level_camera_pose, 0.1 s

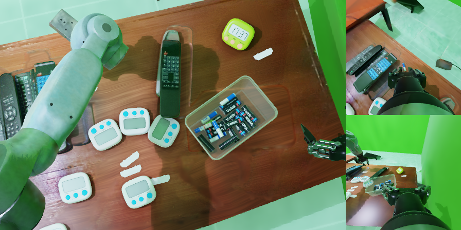R 319 1051 282, -31 56 77, 93 1 37, 103. L -234 1174 460, -30 93 23, 60 -1 80, 28. Camera 1219, 0 97 26, 100 0 0
R580763321469556577593501537103 L442793365470593523560499580028

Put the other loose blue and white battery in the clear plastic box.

L441799365469593520555500583028
